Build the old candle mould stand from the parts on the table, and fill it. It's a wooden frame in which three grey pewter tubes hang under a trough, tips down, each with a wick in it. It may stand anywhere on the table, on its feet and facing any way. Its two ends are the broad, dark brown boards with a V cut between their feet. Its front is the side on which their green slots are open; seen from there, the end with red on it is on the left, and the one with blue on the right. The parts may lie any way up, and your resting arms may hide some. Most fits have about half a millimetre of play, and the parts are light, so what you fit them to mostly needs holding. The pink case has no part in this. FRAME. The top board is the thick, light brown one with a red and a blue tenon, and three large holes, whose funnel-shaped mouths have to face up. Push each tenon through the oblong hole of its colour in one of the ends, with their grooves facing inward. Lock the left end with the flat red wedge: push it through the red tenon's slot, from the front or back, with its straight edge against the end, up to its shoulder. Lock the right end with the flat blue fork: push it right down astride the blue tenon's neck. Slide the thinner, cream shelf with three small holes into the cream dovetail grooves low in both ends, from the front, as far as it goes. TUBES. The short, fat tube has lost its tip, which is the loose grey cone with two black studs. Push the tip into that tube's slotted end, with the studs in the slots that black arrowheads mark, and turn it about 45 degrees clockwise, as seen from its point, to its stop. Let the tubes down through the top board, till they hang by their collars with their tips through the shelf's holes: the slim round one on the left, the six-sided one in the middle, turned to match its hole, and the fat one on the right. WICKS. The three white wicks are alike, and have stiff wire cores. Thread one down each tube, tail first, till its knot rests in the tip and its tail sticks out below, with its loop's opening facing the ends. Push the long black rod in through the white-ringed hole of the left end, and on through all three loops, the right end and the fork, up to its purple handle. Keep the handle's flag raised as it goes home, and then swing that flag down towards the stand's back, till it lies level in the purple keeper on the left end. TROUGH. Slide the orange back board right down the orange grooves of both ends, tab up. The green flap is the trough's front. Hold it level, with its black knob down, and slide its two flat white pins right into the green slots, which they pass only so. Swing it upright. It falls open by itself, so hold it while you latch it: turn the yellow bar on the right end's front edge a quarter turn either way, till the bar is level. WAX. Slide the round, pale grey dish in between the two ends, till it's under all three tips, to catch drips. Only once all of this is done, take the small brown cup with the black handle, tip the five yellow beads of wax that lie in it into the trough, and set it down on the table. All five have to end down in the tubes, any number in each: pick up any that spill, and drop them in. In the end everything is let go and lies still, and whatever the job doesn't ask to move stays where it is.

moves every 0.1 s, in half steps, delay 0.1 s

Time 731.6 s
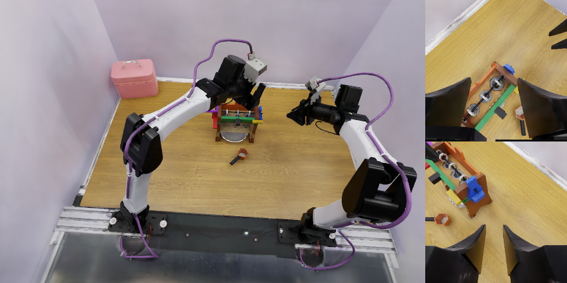C557 R572661389434538565570500571029 L535651398569547555562500422075

L500496496
L500494496
L500498496
hold
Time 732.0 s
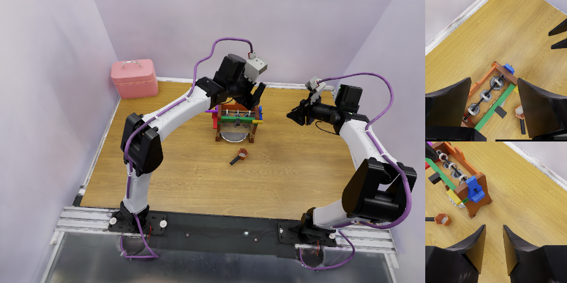C557 R572661389434538565570500571029 L535650398569547555562500422075

hold
hold
hold
hold
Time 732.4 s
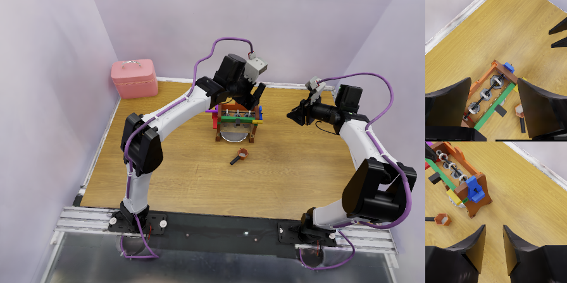C557 R572661389434538565570500571029 L535651398569548554562500422075

hold
hold
hold
hold
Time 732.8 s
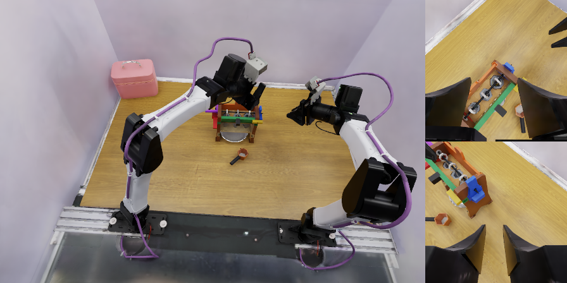C557 R572661389434538565570500571029 L535651398569548554562500422075

hold
hold
hold
hold
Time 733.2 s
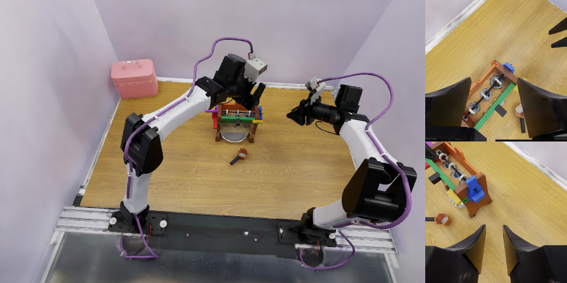C557 R572661389434538565570500571029 L535651398569548554562500422075

hold
hold
hold
hold
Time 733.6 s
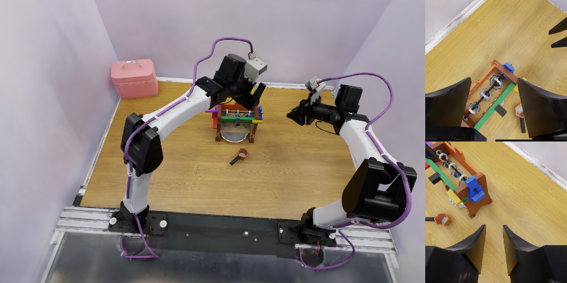C557 R572661389434538565570500571029 L535651398569548554562500422075

done
